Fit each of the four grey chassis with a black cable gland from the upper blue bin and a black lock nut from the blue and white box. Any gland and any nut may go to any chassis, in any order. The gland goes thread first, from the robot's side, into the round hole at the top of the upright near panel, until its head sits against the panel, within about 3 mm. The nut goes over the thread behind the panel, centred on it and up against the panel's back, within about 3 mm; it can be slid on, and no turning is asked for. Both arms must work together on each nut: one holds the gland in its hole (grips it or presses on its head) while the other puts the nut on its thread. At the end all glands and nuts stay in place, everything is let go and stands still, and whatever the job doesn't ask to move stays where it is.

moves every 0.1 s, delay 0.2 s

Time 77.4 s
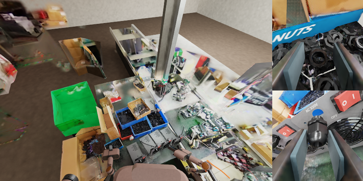C546 R572791361432541560571557541023e654764240 L441818374489557582599500514033e411773240

hold
L500502499500500500483
L500502500500500500483
L500501500500500500493
L500501500500500500495e495500502
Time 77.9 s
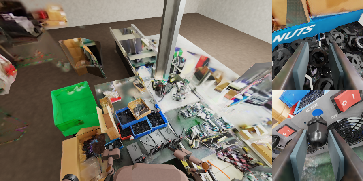C546 R572791361432541560571557541023e654764240 L441818374489556582599500514022e411773240

L500501500500500500495e495500502
L500501500500500500495
L500501499500500500505
hold
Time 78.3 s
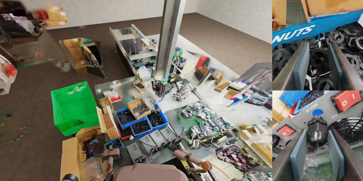C546 R572791361432541560571557541023e654764240 L441818374489556582599499514021e410773240

R498501503500499500490 L500495500
R496501506500498500490 L500489499
R496500506 L505478500499500498500
R496500505 L509469501498500497500e496503511
R497500503 L525465504494501493500e504507526
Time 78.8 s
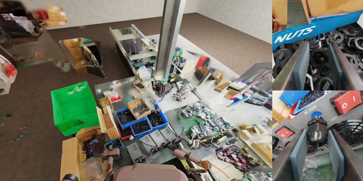C546 R571791363431541560571557542023e654765242 L441815373489558581599500514021e411774242

L539465506490502491500
L551465508488501487500
L556465509486501486500e533507561
L557465510486502486500e530503570
